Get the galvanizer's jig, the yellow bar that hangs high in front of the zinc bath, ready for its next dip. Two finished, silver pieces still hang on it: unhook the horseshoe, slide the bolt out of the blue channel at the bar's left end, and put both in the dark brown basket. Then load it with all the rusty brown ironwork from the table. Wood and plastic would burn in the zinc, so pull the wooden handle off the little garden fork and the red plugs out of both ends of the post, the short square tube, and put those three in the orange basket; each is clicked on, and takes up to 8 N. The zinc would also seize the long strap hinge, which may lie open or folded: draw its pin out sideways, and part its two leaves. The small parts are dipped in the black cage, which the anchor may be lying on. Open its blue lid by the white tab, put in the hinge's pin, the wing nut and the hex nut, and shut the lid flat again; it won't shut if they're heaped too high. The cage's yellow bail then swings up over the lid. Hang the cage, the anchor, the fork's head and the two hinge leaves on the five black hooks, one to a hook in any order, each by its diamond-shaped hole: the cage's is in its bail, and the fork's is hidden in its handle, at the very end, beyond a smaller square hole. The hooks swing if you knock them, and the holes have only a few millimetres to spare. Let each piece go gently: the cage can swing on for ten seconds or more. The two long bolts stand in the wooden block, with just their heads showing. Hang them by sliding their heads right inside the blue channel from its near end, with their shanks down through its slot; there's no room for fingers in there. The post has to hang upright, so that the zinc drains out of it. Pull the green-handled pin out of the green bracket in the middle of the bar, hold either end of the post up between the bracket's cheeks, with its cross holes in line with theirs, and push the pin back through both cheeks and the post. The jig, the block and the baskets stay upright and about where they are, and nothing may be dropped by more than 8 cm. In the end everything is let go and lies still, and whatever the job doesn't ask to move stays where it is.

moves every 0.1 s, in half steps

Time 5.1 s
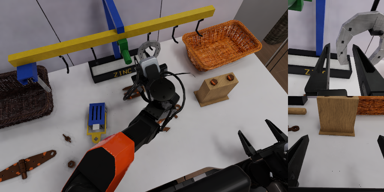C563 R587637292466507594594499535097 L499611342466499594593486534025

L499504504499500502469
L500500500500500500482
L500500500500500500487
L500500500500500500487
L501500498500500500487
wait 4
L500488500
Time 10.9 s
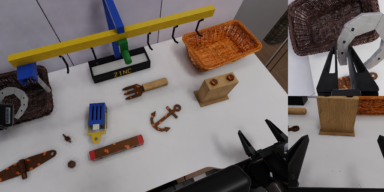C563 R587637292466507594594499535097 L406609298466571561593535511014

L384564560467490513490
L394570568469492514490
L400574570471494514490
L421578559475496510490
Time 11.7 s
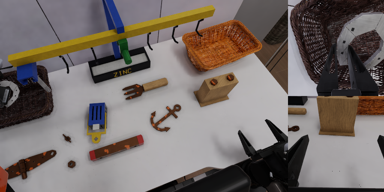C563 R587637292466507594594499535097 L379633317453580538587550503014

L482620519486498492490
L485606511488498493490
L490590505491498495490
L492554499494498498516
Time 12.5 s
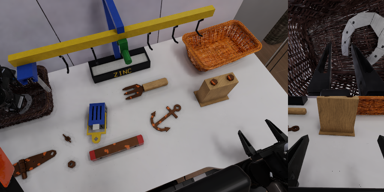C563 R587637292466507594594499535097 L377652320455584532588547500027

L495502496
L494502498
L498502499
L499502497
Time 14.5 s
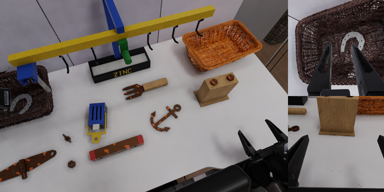C563 R587637292466507594594499535097 L393618313459561568590539519027

L613468426556514494500
L620476422560512495500
L628478440562510496500
L632478459563508497500
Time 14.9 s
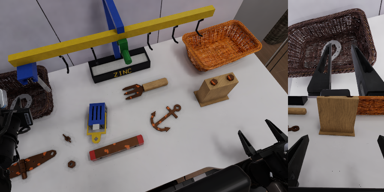C563 R587637292466507594594499535097 L412614304464533587592527528027

L630472475560506493505
L624470486556504488505
L602480490543504484500
L581490491531506482500
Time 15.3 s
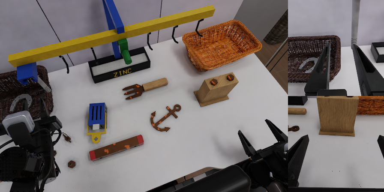C563 R587637292466507594594499535097 L429607300465503593593509535032

L545502507515504489500
L521506523505504493500
L502508533
L496506537499500497500
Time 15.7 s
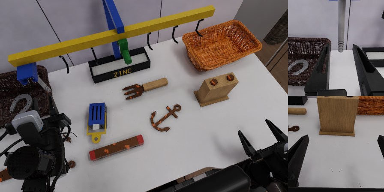C563 R587637292466507594594499535097 L434607303467499594594501533032

L494506526
L498508512
L499504504
hold
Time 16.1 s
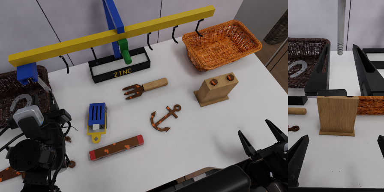C563 R587637292466507594594499535097 L434608306466499594594500534032

hold
hold
L496500516
L491500529501502498500
L491504529
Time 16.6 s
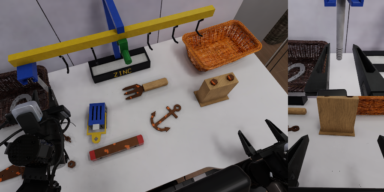C563 R587637292466507594594499535097 L433607308467498595595499533032

L491508524
L494506521
L492504521
L493504517
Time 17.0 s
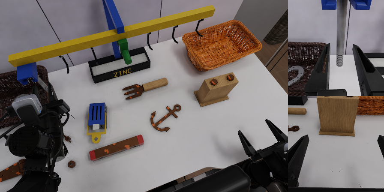C563 R587637292466507594594499535097 L432607312467499594595499533032

L494504515
L496504516
L494502515
L496502511
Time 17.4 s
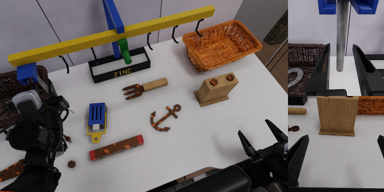C563 R587637292466507594594499535097 L431607315467499594594499533032

L498502506500500500468
L499502502500502500468
L500502500500502500481
L498502499500500500490
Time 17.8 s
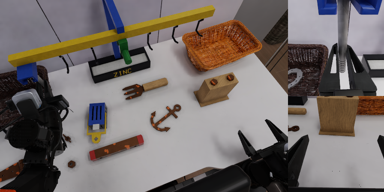C563 R587637292466507594594499535097 L431608316468499595595499532011

L500502500500500500490
L500500500500500500490
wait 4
L505500487
L508500473
L513500466
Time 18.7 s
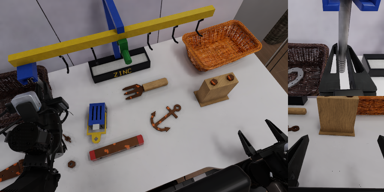C563 R587637292466507594594499535097 L431608313468499595595499532011

L514500463
L516498463
L517500462
L516498465
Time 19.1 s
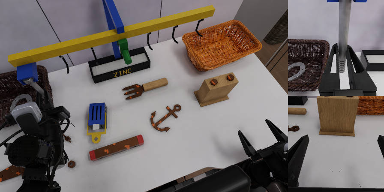C563 R587637292466507594594499535097 L433608307467499595595499533011

L514498469
L512498475
L508498484
L508498486
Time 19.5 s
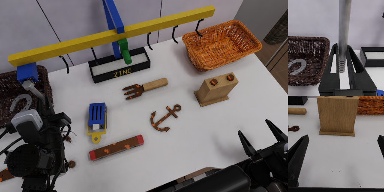C563 R587637292466507594594499535097 L434608303467499595595499533011

L508498486
L511496483
L511496483
L510496485
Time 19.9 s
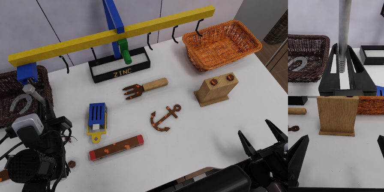C563 R587637292466507594594499535097 L435608301467500595595499533011

L506496490
L504496495
L503496497
L505498498
L505498498
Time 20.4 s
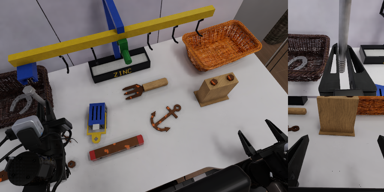C563 R587637292466507594594499535097 L436608300468500595595499532011

L503498497
L503496499
hold
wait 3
L475504486500504500490
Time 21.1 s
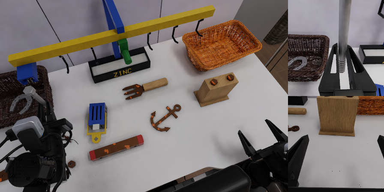C563 R587637292466507594594499535097 L436608300470500595595499530011

L451506470500510500490
L432508469496506499490
L431504478494502498490
L432510510486500499490
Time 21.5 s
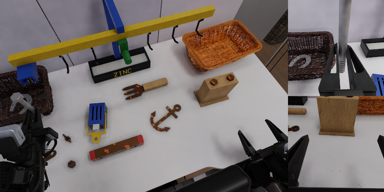C563 R587637292466507594594499535097 L427611296477505597597500523011

L428516536477498499490
L419520565467496498490
L412530584457494496490
L405536585450494491490
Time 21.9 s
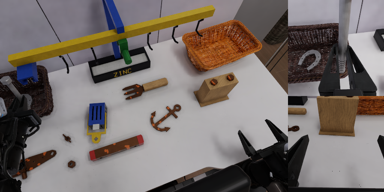C563 R587637292466507594594499535097 L414614308477528593597504523011

L400542581447494488490
L398544557446494485490
L401550539445494481490
L408550509449494478490
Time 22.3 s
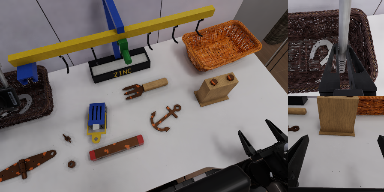C563 R587637292466507594594499535097 L399619316480560577597503523011

L417552492450494474490
L434550481460494476490
L451550483469496480490
L465570495472496483490
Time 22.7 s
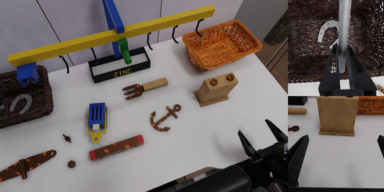C563 R587637292466507594594499535097 L390625313487578561597496525011

L474586507474496484490
L478608519474498484490
L478622524472498483490
L482612519477500487490
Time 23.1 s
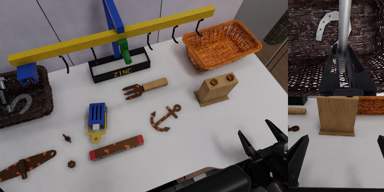C563 R587637292466507594594499535097 L386642316495588547596491527011

L487600512484500492490
L492562503491498495516
L496524500497498497516
L496504500500500500513
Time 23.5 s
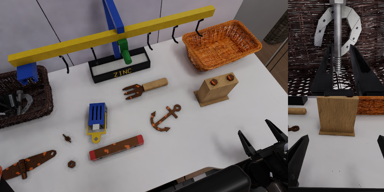C563 R587637292466507594594499535097 L385652317498591542596489527024

hold
hold
hold
hold
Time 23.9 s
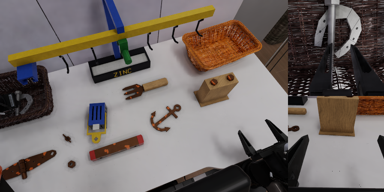C563 R587637292466507594594499535097 L385652317498591542596489527025

hold
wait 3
L503468493507498503500
L505436487512498507500
L511398476519500512500
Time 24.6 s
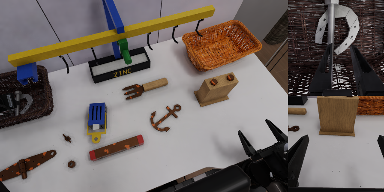C563 R587637292466507594594499535097 L385647316496589545596491527025

L515374473527500515500
L530386467527500513500
L542404465524502511500
L566432457521504508500
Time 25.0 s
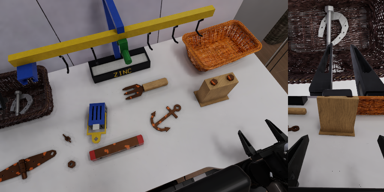C563 R587637292466507594594499535097 L389631310489581558596494526025

L585450453521506506500
L611470447521508506507
L623478443521508508507
L629494439519510507507
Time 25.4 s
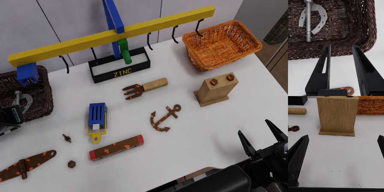C563 R587637292466507594594499535097 L408629302488573567597495522031

L630506441519512507500
L625520443514512508500
L625530448512512507500
L625536450513514505500
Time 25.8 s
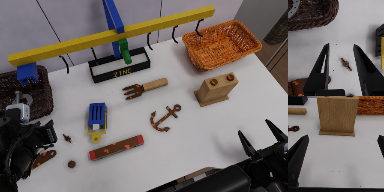C563 R587637292466507594594499535097 L427633294487567573598498519034

L625542450511514504500
L623544449509514504505
L624548452509516504505
L610544461507516503500
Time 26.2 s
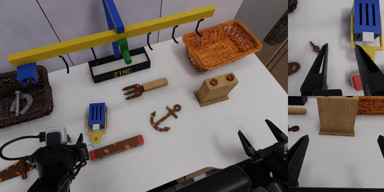C563 R587637292466507594594499535097 L450642285490560580599500513038

L595542470505514504500
L559532497501508503500
L537528514497508501500
L514522529
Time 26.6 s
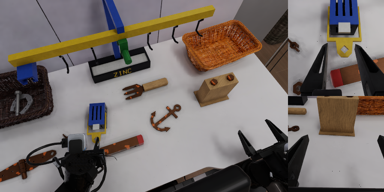C563 R587637292466507594594499535097 L460646285493557582600500509038

L508520535500500500500
L502514522
L501512509
L500506500
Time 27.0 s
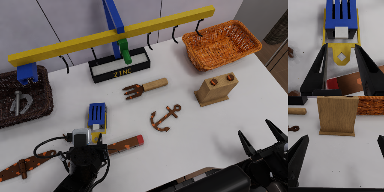C563 R587637292466507594594499535097 L461648288493557582600500509038

L500502500
hold
L501512520500502500500
L500522539501504498500
L497530542
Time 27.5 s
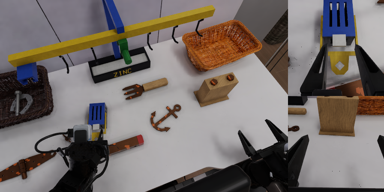C563 R587637292466507594594499535097 L461649293495556583600498507038

L495536535
L496524520497500501495
L499514508497500501495
L500508500497500501495
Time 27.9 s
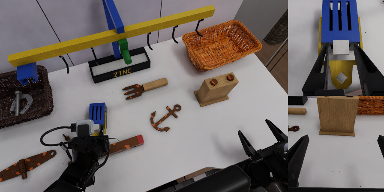C563 R587637292466507594594499535097 L461653296495557582600499507035

L500502500499500502495
L500500500500500500495
L500500500500500500495
L500500500500500500495
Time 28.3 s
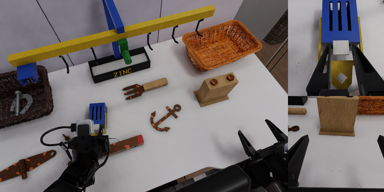C563 R587637292466507594594499535097 L461653296495557582600499507028

L500500500500500500495
L500500500500500500495
L500500500500500500495
L500500500500500500495
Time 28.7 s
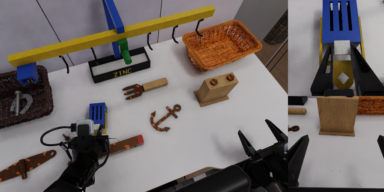C563 R587637292466507594594499535097 L461653296495557582600499507022

L500500500500500500495
L500500500500500500495
L500500500500500500495
L500476504504500500508
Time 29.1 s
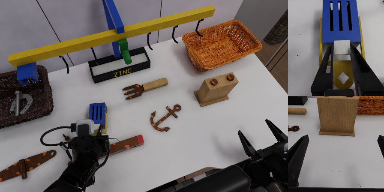C563 R587637292466507594594499535097 L461653296495557582600499507022

L498450510508500501500
L500438517513500501500
L498436521513498499500
L498446523511498498500
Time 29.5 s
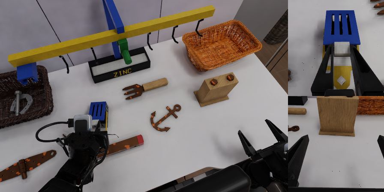C563 R587637292466507594594499535097 L461645299495554584600500507022

L496448526511500500500
L495452530513500501500
L494454532513498501500
L496470522507498498500
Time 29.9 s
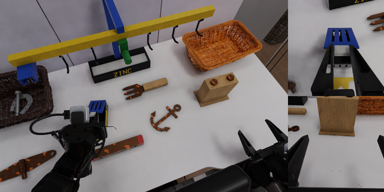C563 R587637292466507594594499535097 L460638303494549587600500507022

L498486510
L499496502502500501514
L497496501502500501510
L499498502500500500505
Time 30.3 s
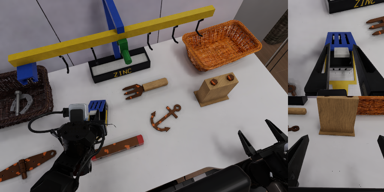C563 R587637292466507594594499535097 L460636305494547588600500507032

hold
hold
hold
L501518481
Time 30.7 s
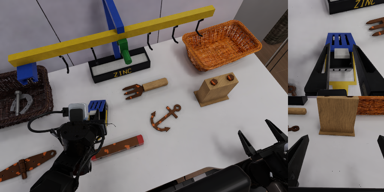C563 R587637292466507594594499535097 L460635305494547588600499507032

L501536464
L502542473
L505534493
L504514517
